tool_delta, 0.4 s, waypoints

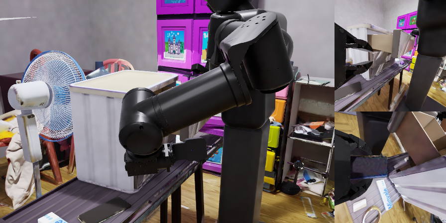R 164 367 1240, -30 79 -53, -58 29 76, 81. L -40 320 726, -2 29 96, 11 95 -29, 34. Camera 540, 0 29 96, 100 0 0

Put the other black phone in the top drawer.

R556461462510505498480 L449546513466485485522
